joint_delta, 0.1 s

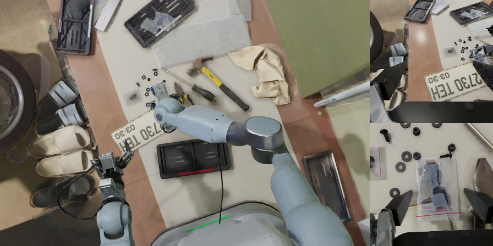R joints -18 85 -54 46 102 -22 44, 547 -9 11, 34 0 -94, -1 -100 -1, 84. L joints 92 -71 -27 -115 -17 29 -5, 425 217 223, 81 -11 -58, -13 -99 0, 101. Camera 279 -23 1435, 10 -2 -99, -35 -94 -1

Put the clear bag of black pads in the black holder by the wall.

R505500489499506504498499
